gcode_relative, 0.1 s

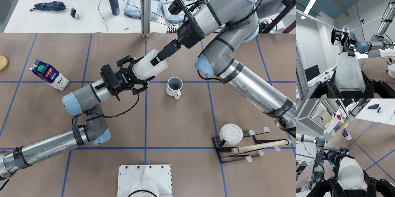R 503 -50 363, -20 70 -69, 71 -38 -59, 78. L 494 -21 329, 49 -87 -1, -85 -47 -23, 82. Camera 192 -13 795, 35 -1 -94, -1 -100 1

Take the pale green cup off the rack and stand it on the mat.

T1 G91 G1 X0.9 Y-0.5 Z-0.9 A-0.2 B0.2 C0.0 S87.6
T2 G91 G1 X-0.6 Y0.0 Z-1.0 A0.0 B0.0 C0.0 S61.7
